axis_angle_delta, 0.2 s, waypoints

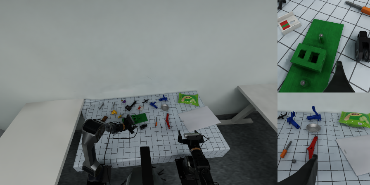R 171 -319 222, 92 -10 -39, -7 -99 9, 100. L 318 49 82, 39 -66 -64, -88 -46 -7, 46. Camera -113 7 984, 66 -1 -75, -5 -100 -3

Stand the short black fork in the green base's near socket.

left position: -0.8 -1.6 -1.4; rotation: -0.43 0.47 -0.77 3.4; gripper: 4.4
